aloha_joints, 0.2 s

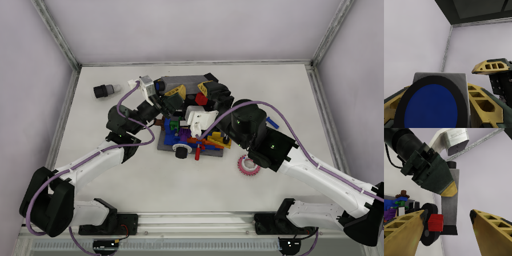R joints 53 66 64 -7 12 -62, 266 -11 380, 75 65 -14, 39 -25 89, 73. L joints -30 76 43 55 23 -23, 318 47 381, 54 -76 35, -84 -50 22, 42. Camera -159 -4 966, 49 2 -87, 0 -100 -2
[-0.529, 1.319, 0.751, 0.968, 0.398, -0.400, 0.45, 0.919, 1.153, 1.125, -0.115, 0.206, -1.086, 0.78]

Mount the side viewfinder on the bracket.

[-0.529, 1.319, 0.751, 0.968, 0.398, -0.400, 0.00, 0.920, 1.157, 1.121, -0.079, 0.232, -1.080, 0.79]
